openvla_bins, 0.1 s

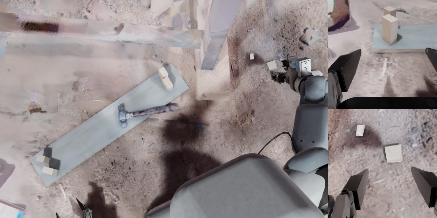R 459 -155 1442, -12 -31 94, 97 -23 5, 60. L -344 348 1277, -55 -65 53, 81 -58 13, 83. Camera 1455, 0 -22 -97

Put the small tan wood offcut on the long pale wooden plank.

129 128 129 128 128 128 153 128 128 128 128 128 128 208
